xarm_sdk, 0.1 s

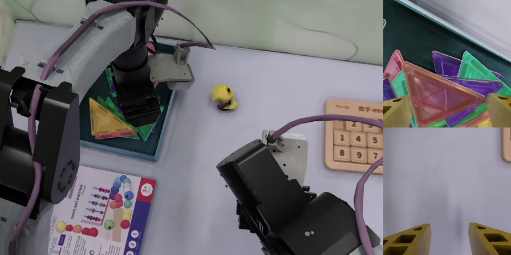R 218 -97 137, 42 -1 -91, 1 -100 1, 33. L 391 132 29, -13 -3 -99, -91 -39 13, 65. Camera 56 -2 817, 35 4 -94, 11 -99 0
right.set_servo_cartesian([218.3, -96.6, 136.7, 179.4, -24.6, 0.6])
right.set_gripper_position(301)
left.set_servo_cartesian([391.4, 131.7, 28.8, 172.6, 1.4, -67.2])
left.set_gripper_position(590)

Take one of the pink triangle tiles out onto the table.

right.set_servo_cartesian([218.2, -96.5, 136.7, 179.4, -24.6, 0.6])
right.set_gripper_position(305)
left.set_servo_cartesian([396.6, 131.1, 33.7, 173.9, 0.8, -67.2])
left.set_gripper_position(582)
